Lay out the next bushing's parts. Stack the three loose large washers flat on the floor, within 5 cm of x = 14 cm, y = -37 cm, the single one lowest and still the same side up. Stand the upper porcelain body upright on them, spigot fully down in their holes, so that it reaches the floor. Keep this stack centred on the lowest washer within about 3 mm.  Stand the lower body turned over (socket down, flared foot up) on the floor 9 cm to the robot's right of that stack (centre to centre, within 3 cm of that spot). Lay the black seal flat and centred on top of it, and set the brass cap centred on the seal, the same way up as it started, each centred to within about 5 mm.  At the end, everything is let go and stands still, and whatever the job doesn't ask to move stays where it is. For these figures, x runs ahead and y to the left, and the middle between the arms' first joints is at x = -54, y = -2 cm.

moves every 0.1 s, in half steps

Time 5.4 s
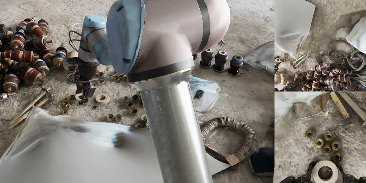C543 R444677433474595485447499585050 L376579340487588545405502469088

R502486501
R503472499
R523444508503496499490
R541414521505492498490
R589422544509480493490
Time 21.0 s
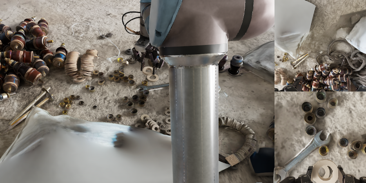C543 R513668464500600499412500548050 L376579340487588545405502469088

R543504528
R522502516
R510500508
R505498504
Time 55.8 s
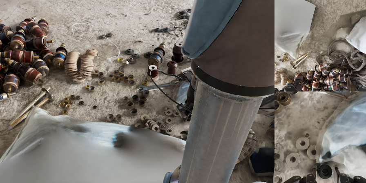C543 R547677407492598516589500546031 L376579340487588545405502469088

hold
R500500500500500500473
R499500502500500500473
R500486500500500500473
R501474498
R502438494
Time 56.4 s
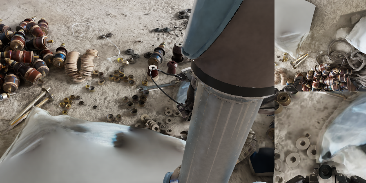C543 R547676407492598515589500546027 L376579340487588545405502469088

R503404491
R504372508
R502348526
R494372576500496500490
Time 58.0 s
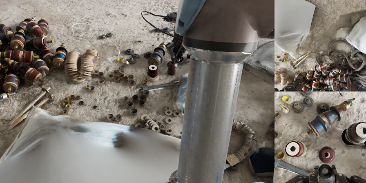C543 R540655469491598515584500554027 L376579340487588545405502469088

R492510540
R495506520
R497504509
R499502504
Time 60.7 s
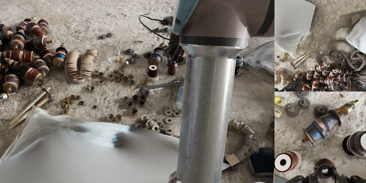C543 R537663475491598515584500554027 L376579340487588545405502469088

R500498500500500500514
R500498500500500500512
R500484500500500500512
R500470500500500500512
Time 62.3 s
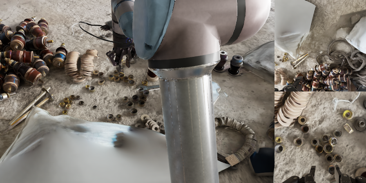C543 R482659456497600504581500559040 L376579340487588545405502469088

R300544430490494492500
R313552435491494495500
R353552449493496495500
R389548461
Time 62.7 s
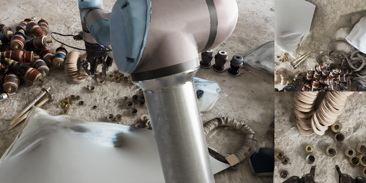C543 R462664449500600501580500560040 L376579340487588545405502469088

R428534475
R458522485
R479512493
R490506499
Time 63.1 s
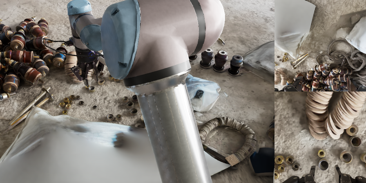C543 R453669446501600499579500561040 L376579340487588545405502469088

R496502501
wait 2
R504498501
R504498501
R504498501
R504498501
R504498501
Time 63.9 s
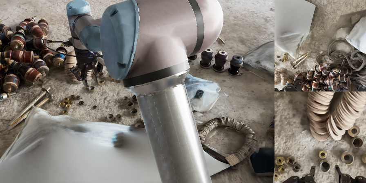C543 R453669446501600500579500561040 L376579340487588545405502469088

hold
hold
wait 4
R498512499500500500494
R498524499500500500494
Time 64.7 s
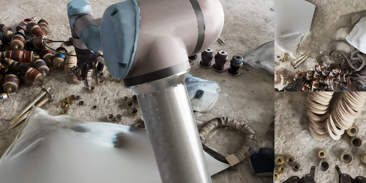C543 R453669446501600500579500561040 L376579340487588545405502469088

R498538499500500500494
R498550499
R499550497
R499544497
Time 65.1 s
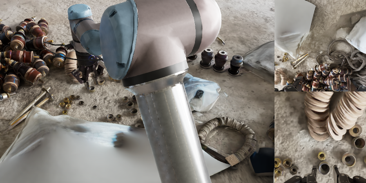C543 R453673446500600500579500561034 L376579340487588545405502469088

R499536497
R499530497
R499522497
R499518497
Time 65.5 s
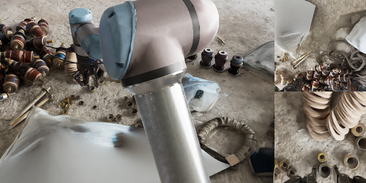C543 R453676446500600500579500561034 L376579340487588545405502469088

R498512499
R498510499
R498508499500500500466
R498506499500500500466
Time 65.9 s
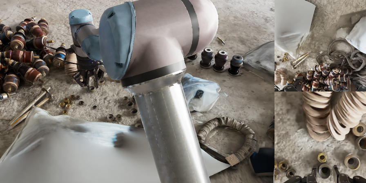C543 R453677446500600500579500561034 L376579340487588545405502469088

R498506499500500500466
R499504497
R501500498500500500475
R501498496500500500475
R501498496500500500475
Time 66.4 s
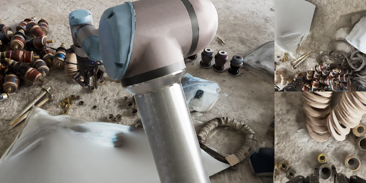C543 R453677446500600500579500561026 L376579340487588545405502469088

hold
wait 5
R501486498
R501472498
R512438502
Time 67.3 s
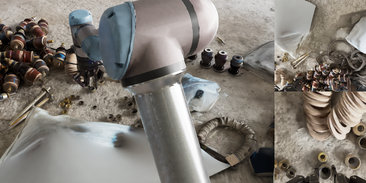C543 R453677445501600500579500561026 L376579340487588545405502469088

R521402507
R562388522
R604384536
R642402548
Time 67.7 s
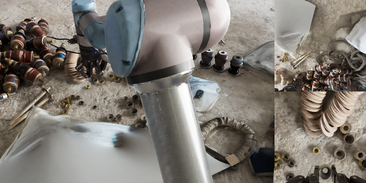C543 R459665448501600500579500561025 L376579340487588545405502469088

R669418555
R688436557
R695446560
R700454559
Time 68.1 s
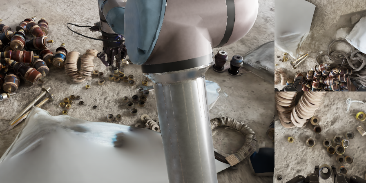C543 R480657454500600500579500561025 L376579340487588545405502469088

R702460560
R703468560
R705474561
R707482562
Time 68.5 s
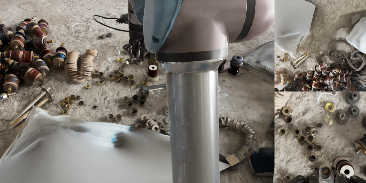C543 R501654461500600500579500561025 L376579340487588545405502469088

R707486562
R694490557
R680492554
R645492544
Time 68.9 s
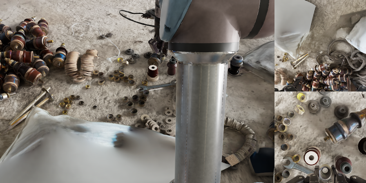C543 R525653468500600500579500561025 L376579340487588545405502469088

R613496533
R575498522
R544498513
R525498507
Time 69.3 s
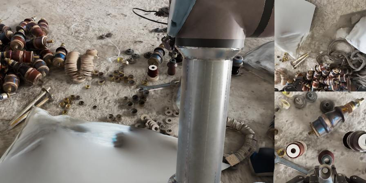C543 R538652472500600500579500561025 L376579340487588545405502469088

R513498505
R508498503
R504498501
hold
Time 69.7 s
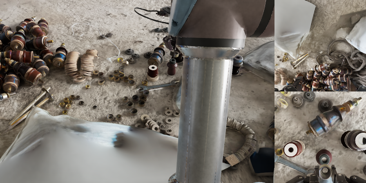C543 R539652473500600500579500561025 L376579340487588545405502469088

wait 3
R494510504
R490520509
R489530513
R487538514
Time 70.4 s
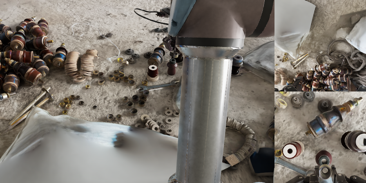C543 R539654473500600500579500561025 L376579340487588545405502469088

R487538512
R490534509
R494528506
R495522502
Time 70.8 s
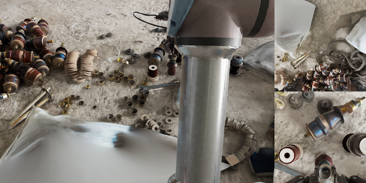C543 R538658475500600500579500561025 L376579340487588545405502469088

R496518501
R496514499
R496510499
R498506499
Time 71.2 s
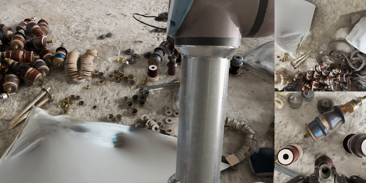C543 R538659475500600500579500561025 L376579340487588545405502469088

R498504499
R498504499
hold
hold
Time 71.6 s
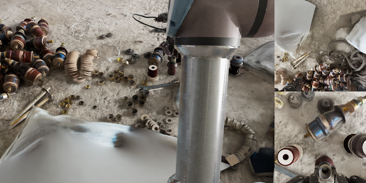C543 R537660475500600500579500561025 L376579340487588545405502469088

hold
hold
R501500498500500500514
R501500498500500500512
R501488498500500500518
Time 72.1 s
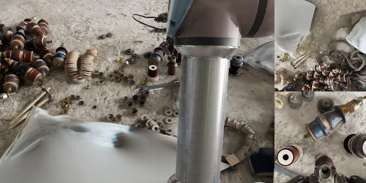C543 R537660475500600500579500561026 L376579340487588545405502469088

R500474500500500500518
R502438494500500500536
R503400491500500500524
R507372479502500501540
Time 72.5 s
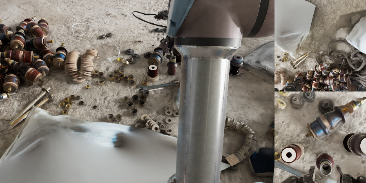C543 R537657474500600499579500561043 L376579340487588545405502469088

R512358466502500501538
R514374465502500501534
R515396469502500501525
R512428479502500501515
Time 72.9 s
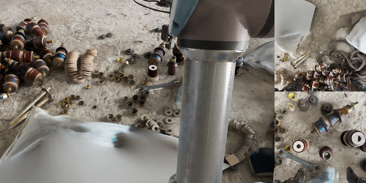C543 R538641470500600499579500561083 L376579340487588545405502469088

R508454488502500501506
R506470494
R503482497
R503486499
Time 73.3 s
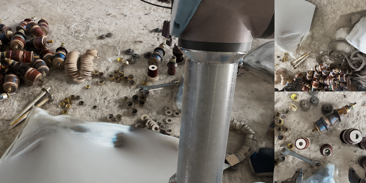C543 R539637469500600500579500561087 L376579340487588545405502469088

R502490501
R502494501
hold
hold
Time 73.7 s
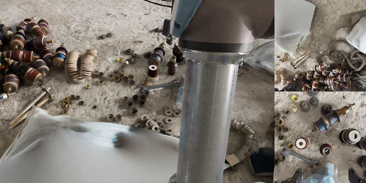C543 R539636469500600500579500561087 L376579340487588545405502469088

hold
hold
hold
hold
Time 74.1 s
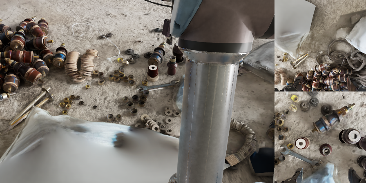C543 R539636469500600500579500561087 L376579340487588545405502469088

hold
hold
hold
hold
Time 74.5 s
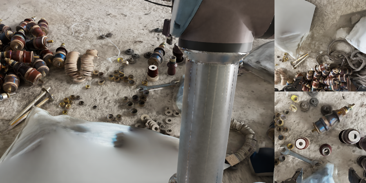C543 R539636469500600501579500561087 L376579340487588545405502469088

hold
hold
hold
hold
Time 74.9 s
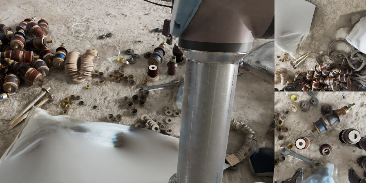C543 R539636469500600500579500561087 L376579340487588545405502469088

done
